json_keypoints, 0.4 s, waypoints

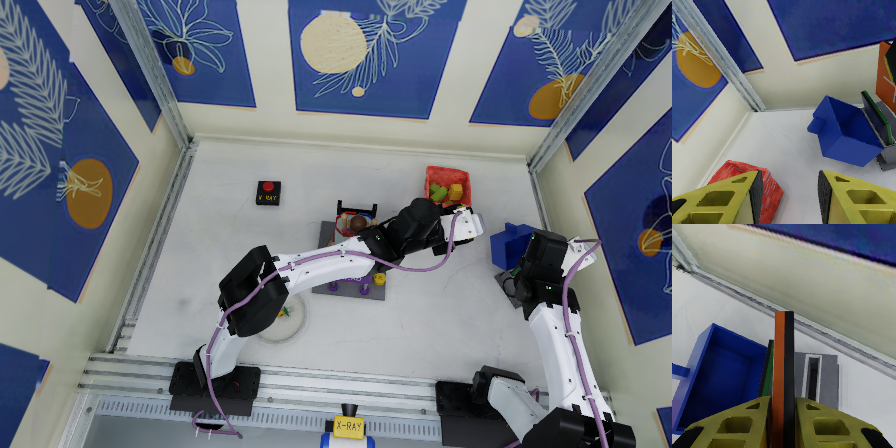R 280 -444 184, 53 -62 -57, -82 -55 -16, 10. L 326 -234 266, 47 -85 -23, -84 -35 -42, 29. Camera -119 40 946, 52 2 -85, 7 -100 2
{"right": {"points": [215.5, -368.9, 252.5, 291.8, -435.6, 186.6, 267.4, -452.1, 181.8]}, "left": {"points": [269.5, -131.4, 293.6, 305.8, -242.2, 256.1, 346.6, -225.0, 276.4]}}

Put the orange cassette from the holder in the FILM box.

{"right": {"points": [217.4, -380.4, 233.2, 281.3, -462.5, 172.6, 263.7, -471.2, 169.1]}, "left": {"points": [276.3, -127.3, 296.5, 314.4, -237.3, 258.6, 354.5, -219.9, 279.5]}}
